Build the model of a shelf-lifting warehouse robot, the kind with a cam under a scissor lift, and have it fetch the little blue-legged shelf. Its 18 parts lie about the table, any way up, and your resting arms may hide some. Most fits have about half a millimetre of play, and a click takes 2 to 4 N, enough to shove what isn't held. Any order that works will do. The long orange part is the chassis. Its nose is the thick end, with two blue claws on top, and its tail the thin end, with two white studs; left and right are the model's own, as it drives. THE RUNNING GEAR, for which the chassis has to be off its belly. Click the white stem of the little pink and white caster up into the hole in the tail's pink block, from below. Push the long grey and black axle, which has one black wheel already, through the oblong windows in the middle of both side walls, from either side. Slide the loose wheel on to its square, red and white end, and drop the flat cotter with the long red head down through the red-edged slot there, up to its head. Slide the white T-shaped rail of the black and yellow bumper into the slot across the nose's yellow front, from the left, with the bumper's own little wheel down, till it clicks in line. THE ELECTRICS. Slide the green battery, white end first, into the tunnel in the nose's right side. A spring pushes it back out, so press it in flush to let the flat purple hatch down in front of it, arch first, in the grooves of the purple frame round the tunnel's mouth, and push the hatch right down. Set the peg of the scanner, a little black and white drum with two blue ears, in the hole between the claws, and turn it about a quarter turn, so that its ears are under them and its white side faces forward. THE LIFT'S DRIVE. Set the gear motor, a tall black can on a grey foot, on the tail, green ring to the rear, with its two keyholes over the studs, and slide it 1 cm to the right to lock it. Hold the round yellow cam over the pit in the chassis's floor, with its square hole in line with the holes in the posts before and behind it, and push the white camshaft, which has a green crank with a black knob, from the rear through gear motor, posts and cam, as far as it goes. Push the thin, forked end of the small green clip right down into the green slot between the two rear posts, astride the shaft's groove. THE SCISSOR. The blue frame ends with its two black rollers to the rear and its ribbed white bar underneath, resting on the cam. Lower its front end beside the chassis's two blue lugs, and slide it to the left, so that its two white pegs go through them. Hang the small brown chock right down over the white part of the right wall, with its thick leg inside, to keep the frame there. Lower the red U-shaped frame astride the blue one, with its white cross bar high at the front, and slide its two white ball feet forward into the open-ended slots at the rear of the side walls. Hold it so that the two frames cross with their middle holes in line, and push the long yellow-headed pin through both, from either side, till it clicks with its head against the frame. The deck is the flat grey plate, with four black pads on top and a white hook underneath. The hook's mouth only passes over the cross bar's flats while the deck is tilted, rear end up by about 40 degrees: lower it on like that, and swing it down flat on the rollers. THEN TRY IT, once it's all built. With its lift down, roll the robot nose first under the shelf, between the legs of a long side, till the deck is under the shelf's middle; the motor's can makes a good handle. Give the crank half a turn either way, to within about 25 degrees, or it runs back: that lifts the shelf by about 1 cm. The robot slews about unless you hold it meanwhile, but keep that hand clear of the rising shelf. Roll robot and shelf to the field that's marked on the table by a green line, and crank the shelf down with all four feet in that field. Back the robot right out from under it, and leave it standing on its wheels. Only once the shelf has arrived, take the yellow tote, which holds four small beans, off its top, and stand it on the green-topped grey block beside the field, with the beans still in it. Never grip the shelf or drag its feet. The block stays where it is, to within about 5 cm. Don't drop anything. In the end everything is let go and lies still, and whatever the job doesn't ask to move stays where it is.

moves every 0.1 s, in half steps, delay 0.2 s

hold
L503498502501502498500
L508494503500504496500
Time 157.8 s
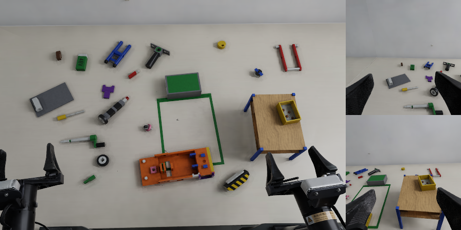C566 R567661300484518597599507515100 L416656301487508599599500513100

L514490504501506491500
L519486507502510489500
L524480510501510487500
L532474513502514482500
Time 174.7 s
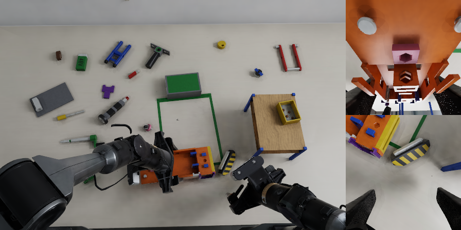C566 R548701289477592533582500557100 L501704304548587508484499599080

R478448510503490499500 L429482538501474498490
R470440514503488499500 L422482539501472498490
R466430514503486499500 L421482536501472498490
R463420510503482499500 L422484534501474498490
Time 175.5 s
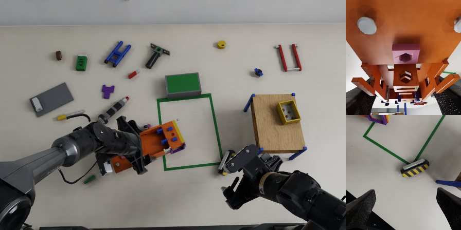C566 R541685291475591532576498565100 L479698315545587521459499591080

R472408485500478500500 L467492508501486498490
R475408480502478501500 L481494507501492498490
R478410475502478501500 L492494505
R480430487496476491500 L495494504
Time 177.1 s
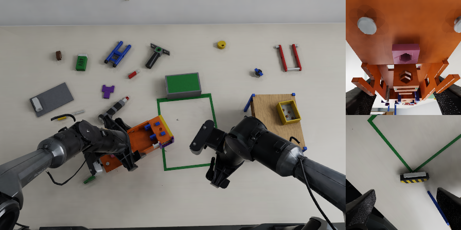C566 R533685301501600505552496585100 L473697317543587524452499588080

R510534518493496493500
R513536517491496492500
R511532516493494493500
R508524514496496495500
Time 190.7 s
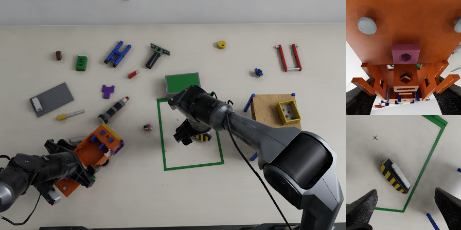C566 R522697328522597510582476551094 L440697306532587538425499566080

R496510495499450483500
R497512493499450483500
R496512495498450485500
R496510495496450483500
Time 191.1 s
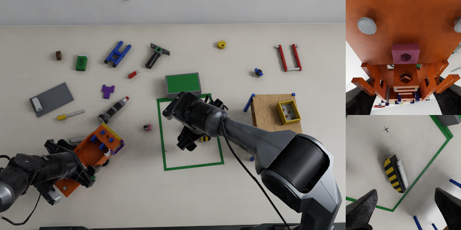C566 R522697328527595516565470570094 L440697306532587538425499566080

R493508496496450483500
R493508496497452482500
R493510493497452482500
R493510493497452482500
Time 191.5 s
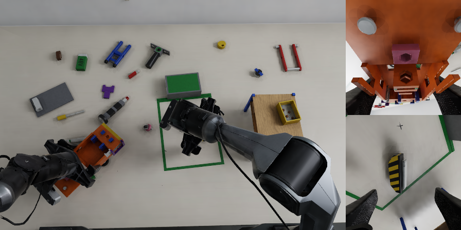C566 R522697328530593522542467584094 L440697306532587538425499566080

R491510495495450481500
R491510495495450481500
R491510495495452481500
R491510495497452479500
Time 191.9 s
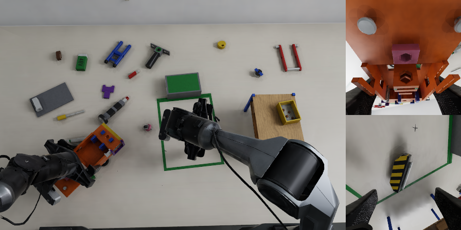C566 R521697327533590528517465592094 L440697306532587538425499566080

R491510495495452478500
R490512494495452478500
R490512494493452477500
R491514492493452477500
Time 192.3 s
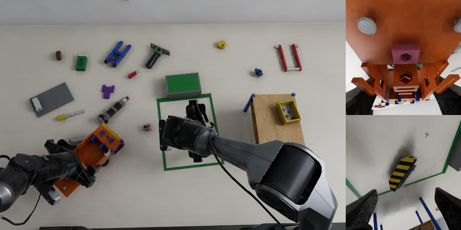C566 R521697327534587535491466594094 L440697306532587538425499566080

R491516492493452477500
R491518492493452477500
R489518491492452474500
R489518491492454474500
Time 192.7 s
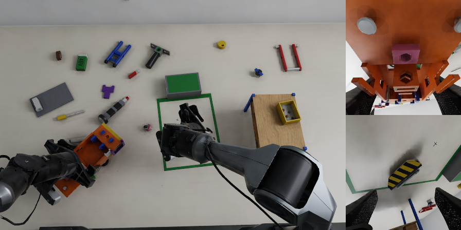C566 R519697327535584541465471589094 L440697306532587538425499566080

R487518490492454474500
R490520489492454474500
R490522489491454473500
R490524486491454473500
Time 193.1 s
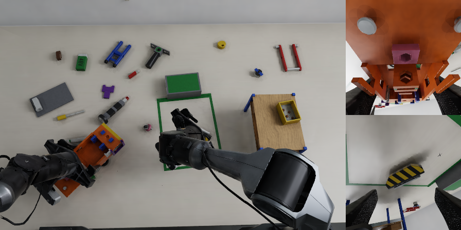C566 R518698327534581547442478579094 L440697306532587538425499566080

R490524486492456474500
R491524488492458474500
R493522489493466477500
R493520489493470481500
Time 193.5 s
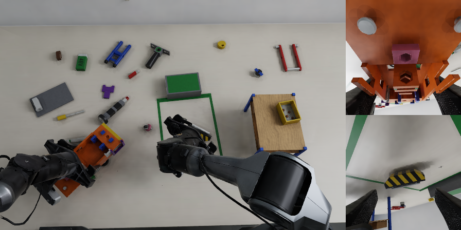C566 R516699326533578553424489564094 L440697306532587538425499566080

R496518491494480487500
R498516492495486492500
R500516493496492495500
R501516491496494495500
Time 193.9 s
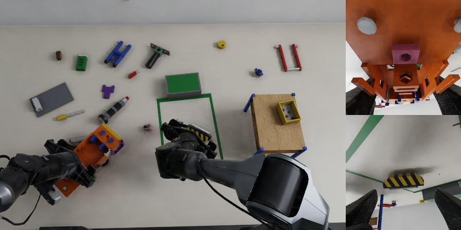C566 R516700326532577555416496554094 L440697306532587538425499566080

R501514491496494495500
R501514491496494495500
R500512493498496496500
R499508494
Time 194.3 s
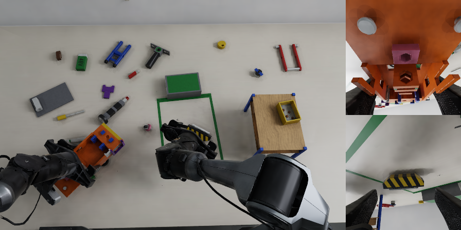C566 R516700325532577555415497553094 L440697306532587538425499566080

R499504497
hold
hold
hold
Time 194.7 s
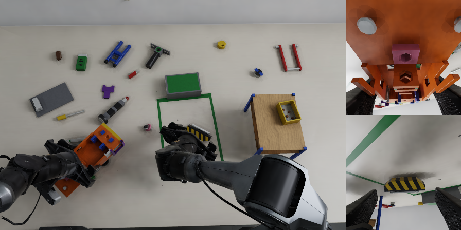C566 R515701324532577555414499551094 L440697306532587538425499566080

R507512507496498502500
R513520513493496503500
R515522514492494505500
R516520517
R511516516
R508514514
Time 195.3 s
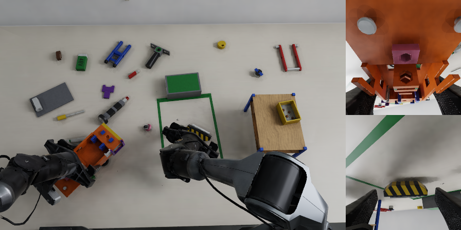C566 R517704325529579554413499549094 L440697306532587538425499566080

R508514514
R509514512
R509512512
R507512511502504501500
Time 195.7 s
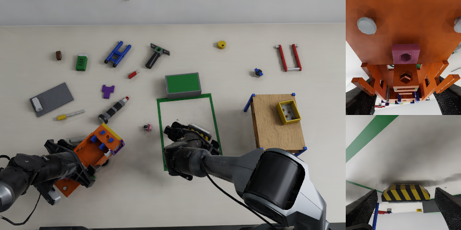C566 R518707327528580553412499547094 L440697306532587538425499566080

R506508509
R506504506
R504500505502504501460
R504500505500504500460
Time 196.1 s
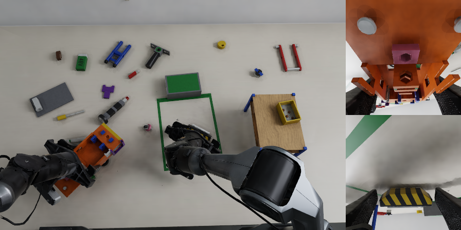C566 R518709328528579554412499547094 L440697306532587538425499566080

R504500505500504500460
R504498505500504500460
R505500503500504500460
R503500502500504500460
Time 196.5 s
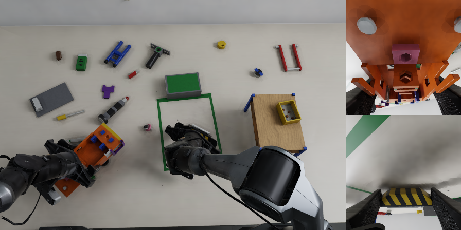C566 R518709328528579554412499548079 L440697306532587538425499566080

R503500502
hold
hold
hold
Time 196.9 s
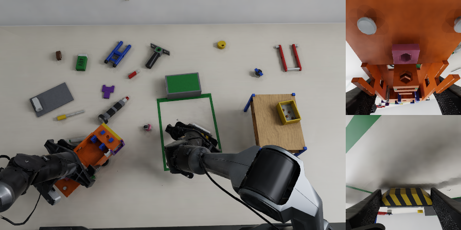C566 R519709329529579554413499549079 L440697306532587538425499566080

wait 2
R500492500 L504490509503508502490
R500486500 L505482522509516505490
R499470502 L510468537514524508490
R498454503502496501490 L512462545517532511490
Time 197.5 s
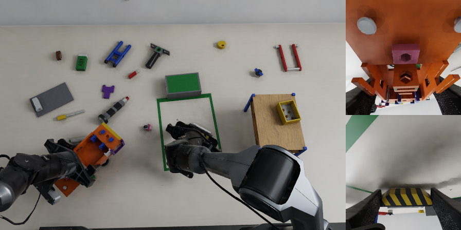C566 R519709329530579553413499550079 L440696307532587538426498567080

R484432523508482498490 L517456548518538513490
R470418540514468497490 L519452549519542514490
R461412551517458492490 L519448549520542517490
R461408556521454489490 L517446548522542518490
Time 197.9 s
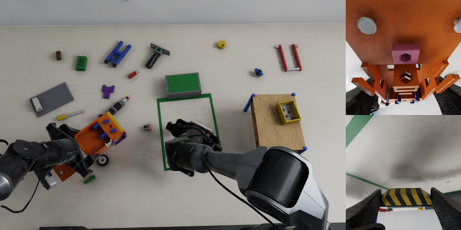C566 R519703330529579554412500547079 L441690315534585541438487577080

R462404554523454486490 L518444547521542520490
R463402552524454484490 L517444546522542521490
R462398550524456484490 L518442544521540523490
R463396548527456484490 L516442543521540523490
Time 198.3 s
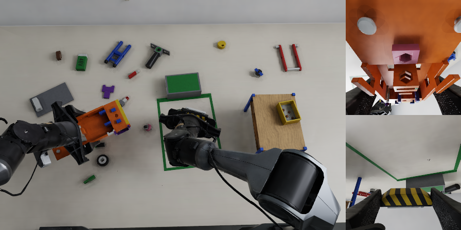C566 R514691337520572566404503527079 L443681323535583544458472586080

R463394545528456482490 L516440543522538525490
R465392542529458480490 L514438542522538525490
R467390538530460478490 L512436541524538526490
R471386536530462478490 L512434541524538526490
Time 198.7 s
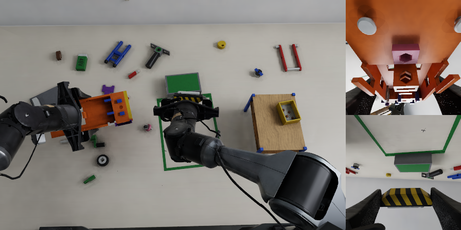C566 R509678345512563577401511506079 L446672330535582545481459589080

R473382533531462477490 L512432538524536529490
R473380528532464475490 L512430538524534529490
R476384523532468475490 L510428537524532529490
R478390520531470477490 L507426537526532530490
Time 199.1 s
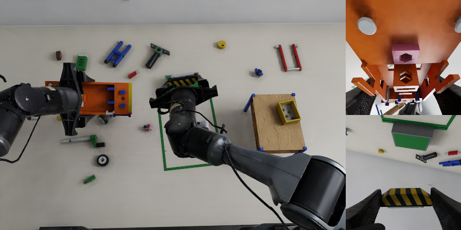C566 R506663350503551586403524490079 L447661337533581548505448585080

R483404516529476480490 L506422536527532533490
R485416512525480483490 L507420535527530533490
R489440507518486490490 L505416534527528533490
R492458502510490495490 L504414531528528534490
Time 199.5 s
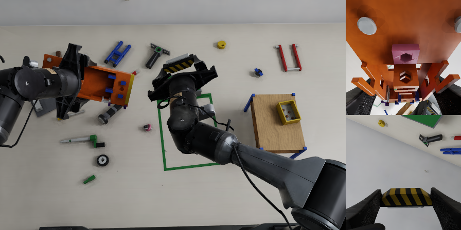C566 R504650353497539592409537482079 L448650343529580553528440575080

R493468500507492500490 L505414529527526536490
R491472499507494500490 L510416530527526536490
R491474499506494501490 L520424529526528537490
R492474497506494501490 L525432527525528536490
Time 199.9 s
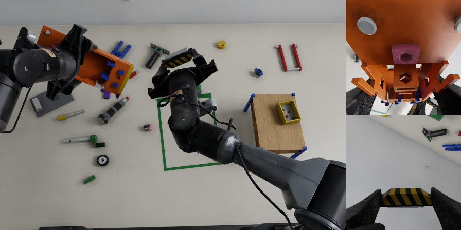C566 R503647354496536593411541480079 L449638348523577559550438561080

R494478499504494500490 L540448527523530535490
R494484499 L550458529521532534490
R496494500 L559470527520530531490
L556476523518528528490
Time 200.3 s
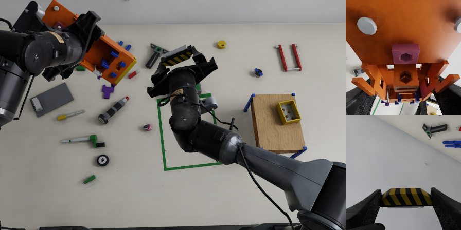C566 R503644354493534594411541479079 L453629352518575564570444545080

L549478519517522522490
L534480514515516514490
L527486510513512510490
L523492509514510508490
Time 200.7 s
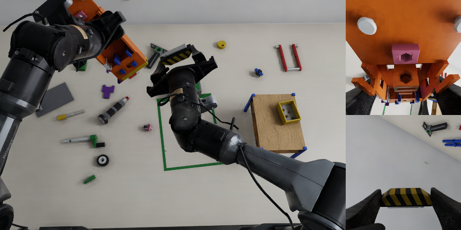C566 R502644354493533594411541479079 L462628355517574565583453531080

L521492511514510508490
L521494511513508506490
L517494511511506505490
L514498508511504502490
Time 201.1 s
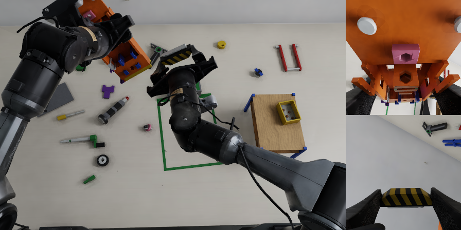C566 R502644354493533594411541479079 L465629356517573566586456526080

L509500508509504501490
L507502507510502499490
L506496506510502499490
L506488506510502499490
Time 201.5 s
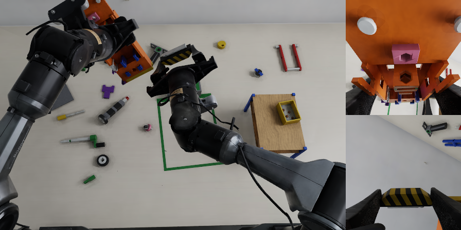C566 R502644354493533594411541479079 L466631356517573566587458525080

L507480504511502497490
L507478504511502497490
L507478504511502497490
L507478504509502496490
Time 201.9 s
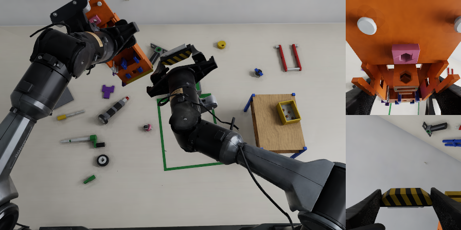C566 R502644354493533594411541479079 L466633356516574566588459525080

L505480503508502498490
L503484499506500499490
L501488498
L500492500
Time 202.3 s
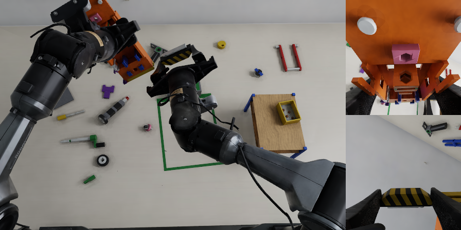C566 R502644354493533594411541479079 L466632357517572568588457523080

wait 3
R499504497
R497510493
R497512493
R498514492501500498490
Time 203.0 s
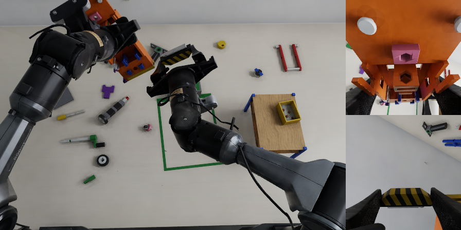C566 R502644354493533594411541479079 L467631357517571568588457522080

R498516492
R500514493
R502510497
R504508500
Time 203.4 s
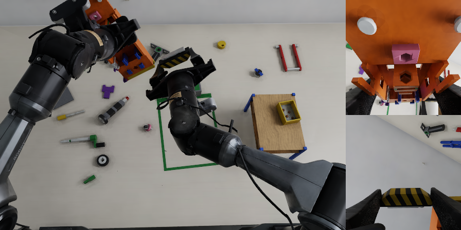C566 R501645353492533594412542477079 L467630357518571569587457522080

R504506500
R504506500
R504506500
R502506501
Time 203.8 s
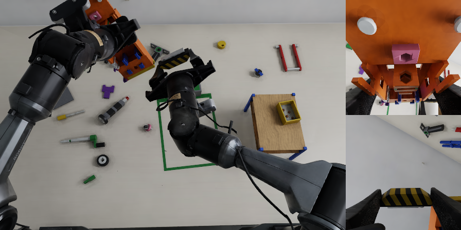C566 R501645352492533594412542478079 L467630357518571569587457522080

R502504501
hold
hold
hold
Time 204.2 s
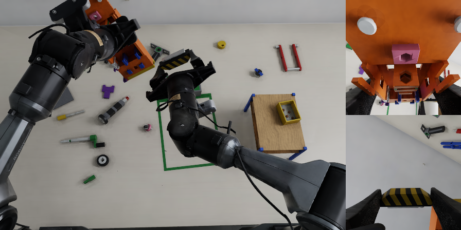C566 R502646353493533594412542479079 L467630357518571569587457522080

R497498501501496498490
R493494500
R493494500
R494496499
R496496500
R496496500
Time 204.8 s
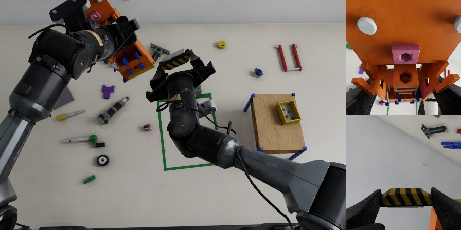C566 R502646353493533594412543478079 L467630357517571569587457522080

R496496500
R496496500
R496496500
R496494500
R497494501
R497494501
R500494500
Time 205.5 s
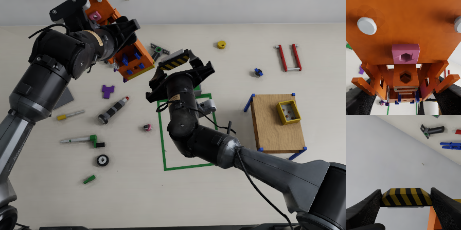C566 R501646352492533594413543477079 L467630357517571569587457522080

R500496500
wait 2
R494500499
R489504498
R489506498
R488510497
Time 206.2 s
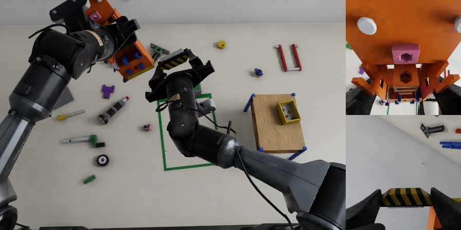C566 R500646353491532594413543477079 L467630357517571569587457522080

R488514497
R491512499
R494510499
R493510500
